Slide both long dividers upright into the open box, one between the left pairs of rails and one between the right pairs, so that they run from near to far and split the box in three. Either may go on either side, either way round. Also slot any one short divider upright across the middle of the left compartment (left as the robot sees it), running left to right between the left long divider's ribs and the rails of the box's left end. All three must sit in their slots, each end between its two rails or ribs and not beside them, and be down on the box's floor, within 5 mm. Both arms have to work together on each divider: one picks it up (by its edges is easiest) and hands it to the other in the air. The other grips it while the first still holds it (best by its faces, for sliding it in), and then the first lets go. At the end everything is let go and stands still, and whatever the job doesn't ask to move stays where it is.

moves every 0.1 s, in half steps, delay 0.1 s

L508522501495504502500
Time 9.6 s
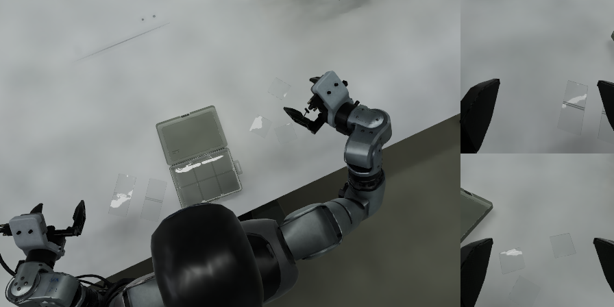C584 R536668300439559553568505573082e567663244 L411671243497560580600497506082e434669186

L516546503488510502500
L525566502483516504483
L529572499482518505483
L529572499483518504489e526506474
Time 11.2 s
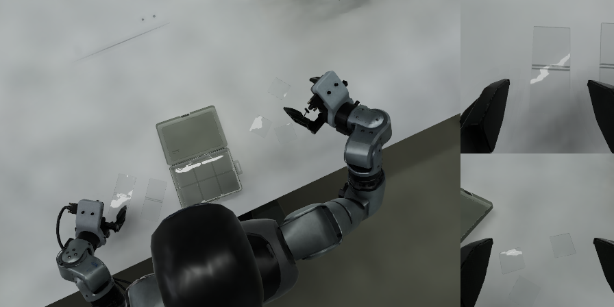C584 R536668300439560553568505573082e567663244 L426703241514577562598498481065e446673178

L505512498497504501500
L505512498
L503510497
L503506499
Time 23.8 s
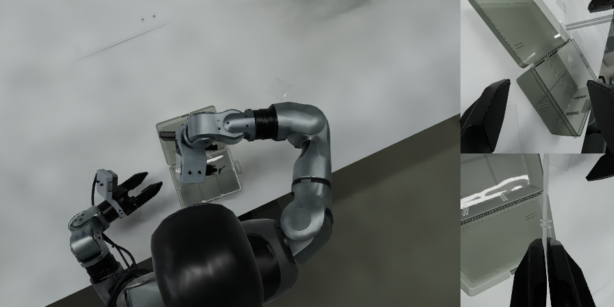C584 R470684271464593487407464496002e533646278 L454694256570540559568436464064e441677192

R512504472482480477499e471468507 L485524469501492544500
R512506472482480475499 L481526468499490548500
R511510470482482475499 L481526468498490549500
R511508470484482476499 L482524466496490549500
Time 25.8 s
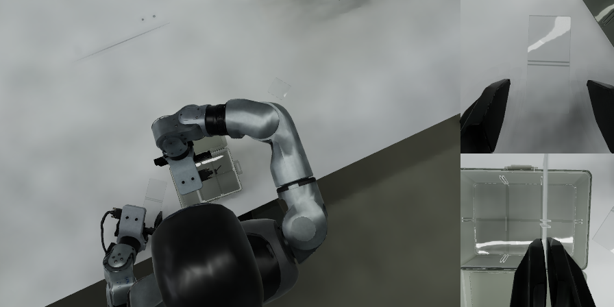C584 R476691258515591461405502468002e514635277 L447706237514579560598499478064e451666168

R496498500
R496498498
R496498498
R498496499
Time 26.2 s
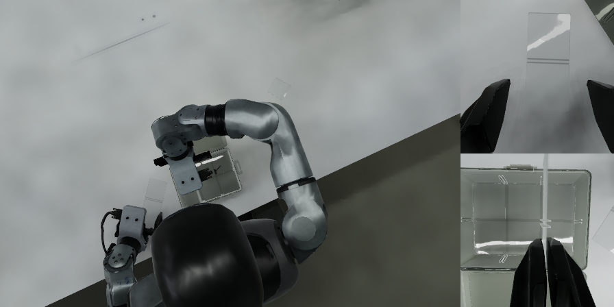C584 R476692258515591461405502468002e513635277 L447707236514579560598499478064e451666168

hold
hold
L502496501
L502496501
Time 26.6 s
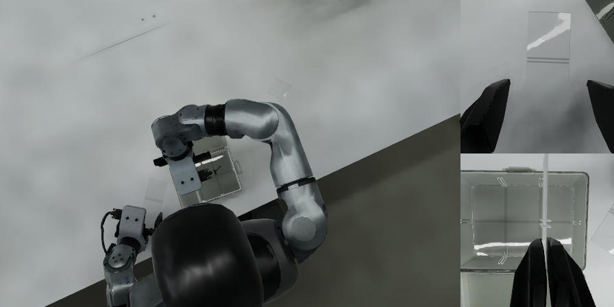C584 R476691257515591460405501468002e513635277 L447707236514579559598499478064e451666168

L501496503
L500496504
L500496504
L500496504
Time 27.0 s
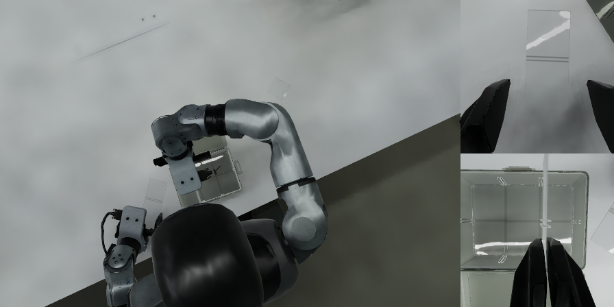C584 R476691257514591461405501468002e514635277 L447707236514579559598499478064e451666168

L501496503
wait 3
L501496503
L501496503
L501496503
L504498502
L504498502
L504498502
L504498502
R503504499503500503499 L504498502
R506506501505500504499
R506508501506498502499
R503510499
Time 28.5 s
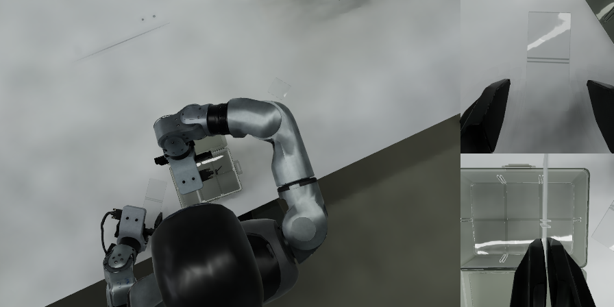C584 R476692258513591462405500470002e514635277 L447707236514579559598499478064e451666168

R501512498e491490496
R499516497e489492495
R502514496
R502514496
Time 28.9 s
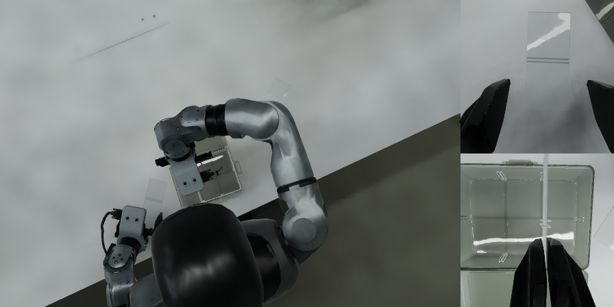C584 R476693258513592464405501468002e514633277 L447707236514579559598499478064e451666168

R501514498
R501516498
R501518498
R503520499
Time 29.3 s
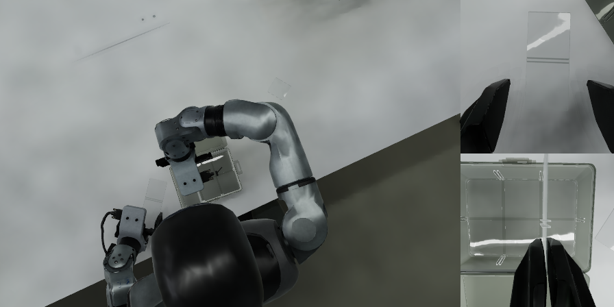C584 R476695258513592463405500469002e513634277 L447707236514579559598499478064e451666168

R501518498
R503518499
R501520498
R503518499
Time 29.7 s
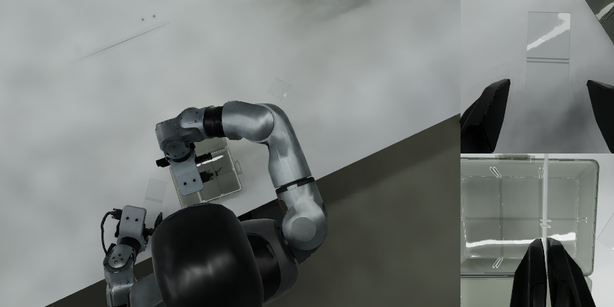C584 R476697258513592463405500469002e512636276 L447707236514579559598499478064e451666168

R503512499e494498498
R503506499e496494498
R503504497
R502504496
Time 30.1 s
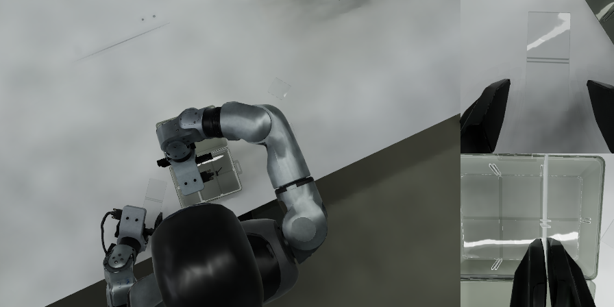C584 R476699258513592463405501468002e512636276 L447707236514579559598499478064e451666168

R502502496
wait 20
R500502500
R500506500
R500508500
R500508500
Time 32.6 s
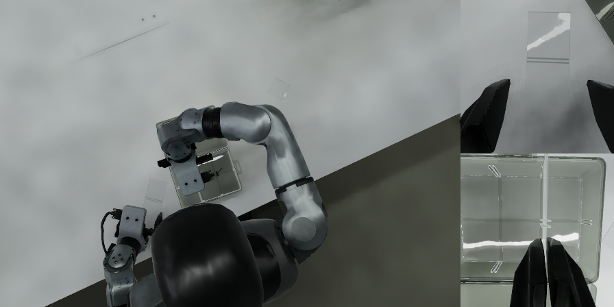C584 R476699257513592463405500468002e511636276 L447707236514579559598499478064e451666168

R499508502
R499508502
R499506502
hold
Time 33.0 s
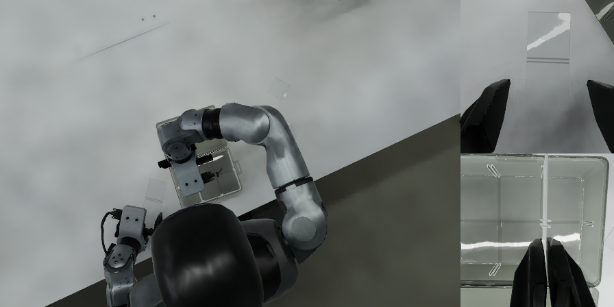C584 R476701257513592463405500468002e511637276 L447707236514579559598499478064e451666168

hold
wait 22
R500506500
R500510500
R499514502
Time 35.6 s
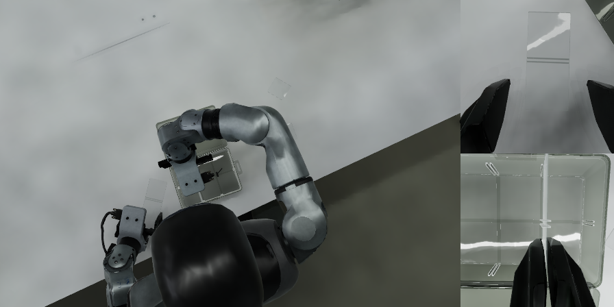C584 R476701257513592463405501468002e511638276 L447707236514579559598499478064e451666168

R499514502
R501512503
R501512503499502502499
R501512503
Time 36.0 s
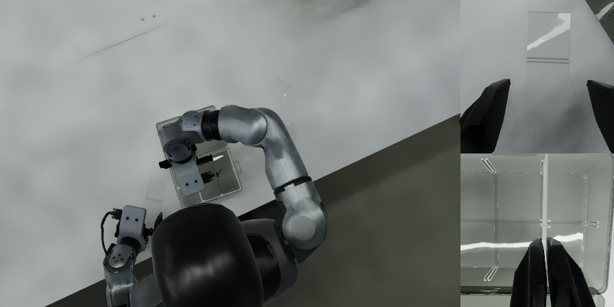C584 R476704257513592463405500468002e511639275 L447707236514579559598499478064e451666168

R499514502
R498514504
R499512502
R501510503
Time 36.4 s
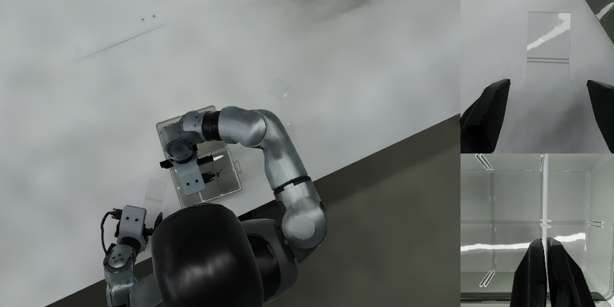C584 R476706257512592462405500469002e510641275 L447707236514579559598499478064e451666168

R501508503
R501506503
hold
hold
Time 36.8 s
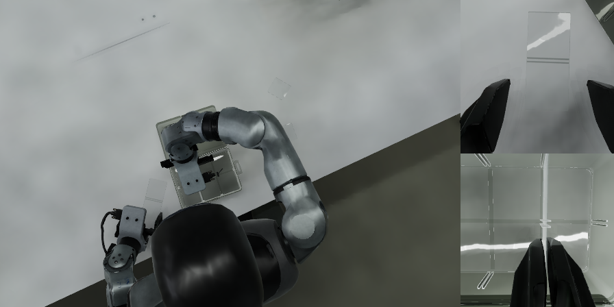C584 R476707258512592462405500469002e510642275 L447707236514579559598499478064e451666168

hold
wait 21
R500500500498500499514 L502510501
R501500498498500499511 L502522501
R500500500500500500508 L501534498498502499500
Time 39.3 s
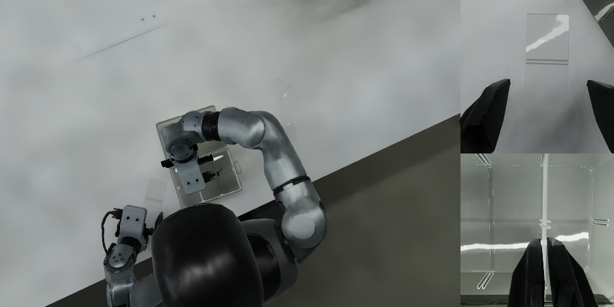C584 R476707258512592462405500469004e510642275 L448707237514579560597499478064e451666168

L494550489493498497500
R498478504 L483560479486494496500
R498462506 L473568471482488497500
R495454507 L465578461476484496500
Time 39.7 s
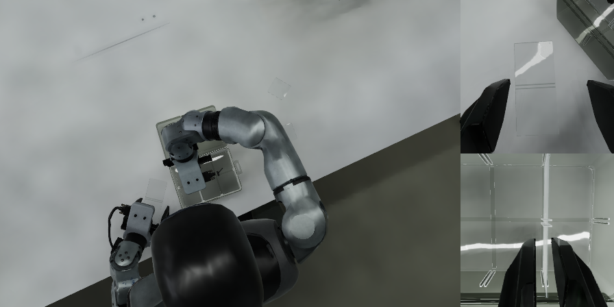C584 R477706259512592463405500469011e510641275 L453704242519572567595503469064e452666168

R493464501 L458584456471480496500
R494470499497500501515 L456590451467480497500
R496472500499500502515 L453594447465478496500
R493474501499500502509 L453594447465478496500
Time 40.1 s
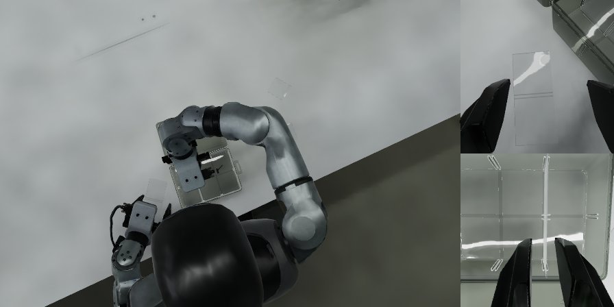C584 R476701259513592462405501469021e511638276 L454703243520570569595505468064e452666168

R495476502 L452592449465478496500
R493480501 L453592447465478496500e492494499
R493480501 L453592447465478496500e492494499
R493480501 L456592446466480494500
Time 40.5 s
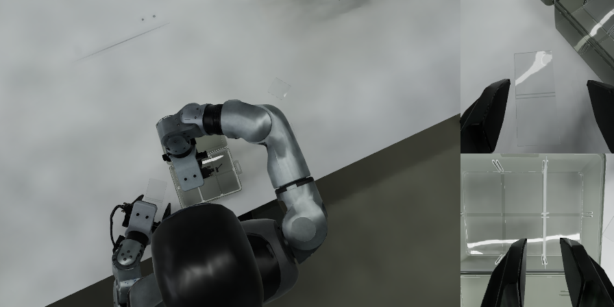C584 R476698260513592462405501470026e512636276 L453704243519570569595506468064e452666168

R496482500 L457586449467480495500
R496488500 L460578452471482496500
R494492499 L465568459475484498500
R493494501 L472556464479486498471
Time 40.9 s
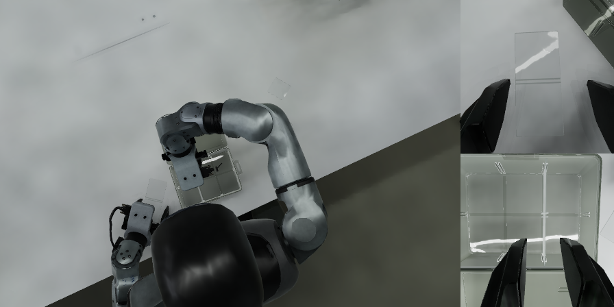C584 R476696260513591462405501469026e512635276 L451709241518574565596502471064e451666168

R494494499 L473552467479488498471
R494494499e494488498 L470550468479488498482
R496496500 L470550468479488498500
L475542472483490499500
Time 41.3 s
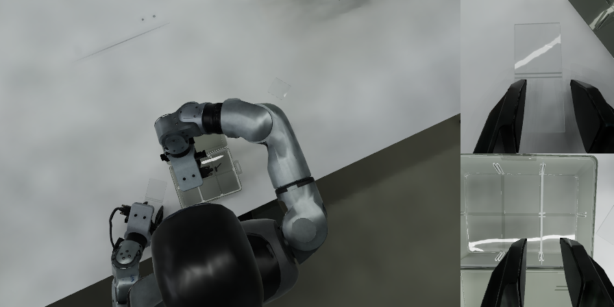C584 R475695260512592462405500469026e512634276 L450711239517575564596501473036e451666168

L479532478487492501500
L485524485491494501500
L490514489494496499500
L492510492
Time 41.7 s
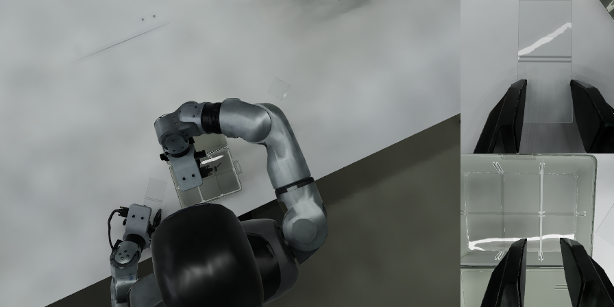C584 R475695260512592462405500469026e511634276 L449714237516578561597499475036e451666168

L495510491
L495510491
L495510491
L495510491
L495508491
L496508489
L496502489495498502529
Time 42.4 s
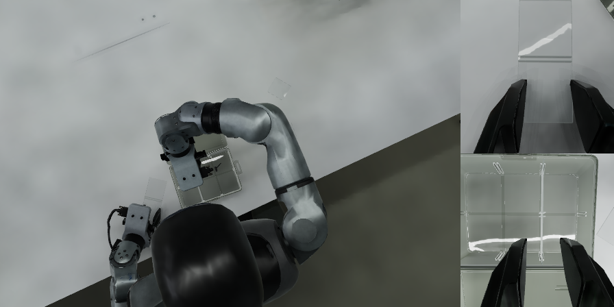C584 R476696260512592462405500469026e511634276 L448714238516577561597499475036e451666168

L496494489495498502529
L497466492495498502518
L498440499
L501448503
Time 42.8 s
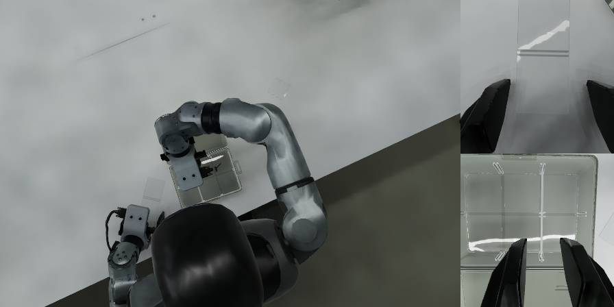C584 R476696260512592462405500469026e511634276 L448711237515579559597499477064e451665168

L500474500
L501494498
hold
hold
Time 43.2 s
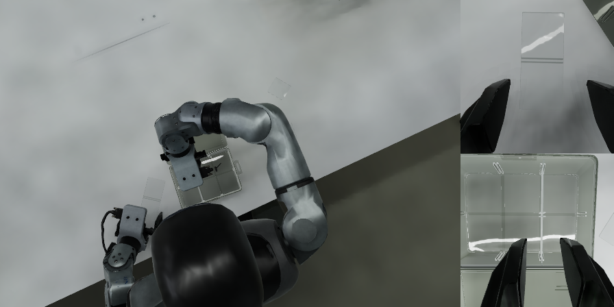C584 R476696260512592462405500469026e511634276 L448706237515579559597499477064e450665168

hold
L497512501
L495524502
L495532502
L493532501
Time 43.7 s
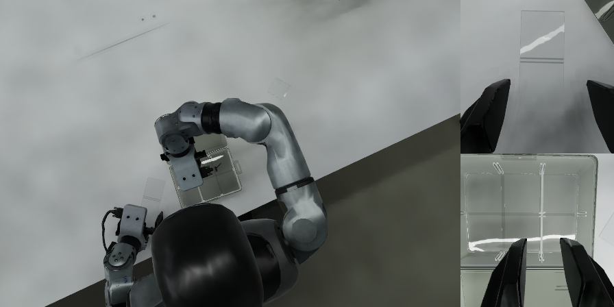C584 R476696260512592462405500469026e511634276 L448708237516579559597498477064e450665168

L495524502
L497520501
L499518502
L499516502
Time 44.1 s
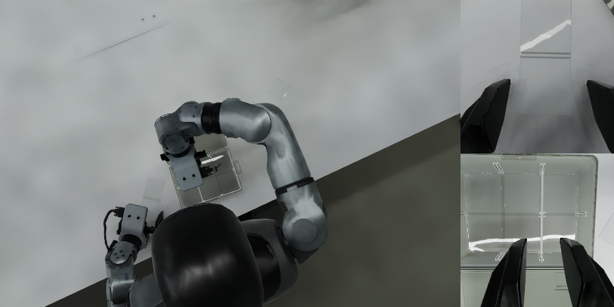C584 R476696260512592462405500469026e511634276 L447712237516579559597498476064e450665168

L499514502
L499514502
L499510502
L499510502
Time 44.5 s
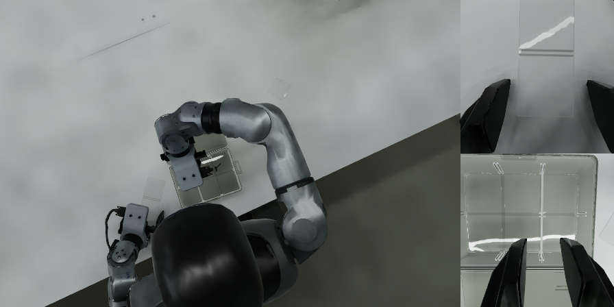C584 R476696260512592462405500469026e511634276 L447715237516579559597499476064e450666168

L500510500e494496499
L499510497500500500472e494496499
L501510494498500499472
L499510493496498498482
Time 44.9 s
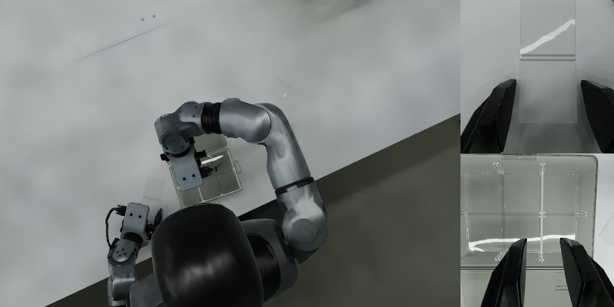C584 R476696260512592462405500469026e511634276 L447715238516578561597500475050e449666168

L499508491496498498490
L499510491494498499490
L499508491496498500490
L499510491494498499490
L499508493
L499508493
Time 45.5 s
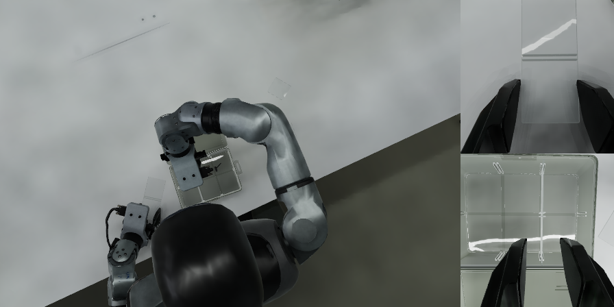C584 R476696260512592462405500469026e511634276 L447715238516578561597500475046e449665168

L499508493
L499508493
L499508493
L499508493
L499508493
L497492492
L497476492
L494452493
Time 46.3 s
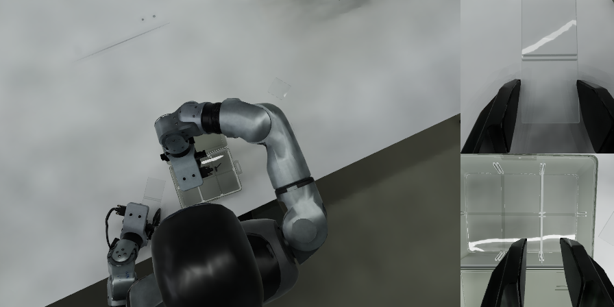C584 R476696260512592462405500469026e511634276 L446715237515579559597499476046e449665168

L496432500
R495488502499498506500 L495438511511492490490
R489478504498496510500 L495452515517484477490
R487468505496494514500 L501462522519480467490
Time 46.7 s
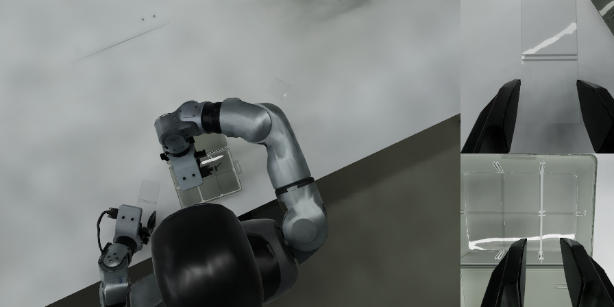C584 R475695260511592462405499469026e512633276 L446706237516578560598495479046e449664168

R483466504495492517500 L507466525520480465490
R484464506497494518500 L516468524518484464490e511514505
R482464505497494518500 L521470522518486462490e512510503
R483464504499494517500 L525468524518488462490
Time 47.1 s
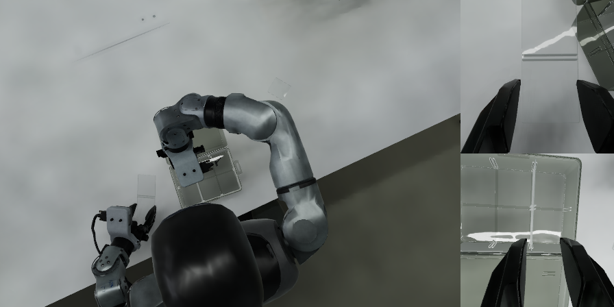C584 R473689261505592460407490465026e513631277 L448701240524568569596476490046e453668169

R484464502498494519500 L526466526519486460490
R485464504498494519500 L528468525517488460490
R486466503497494518500 L530470522517490460490
R486466503499492517500 L530468522516490459490
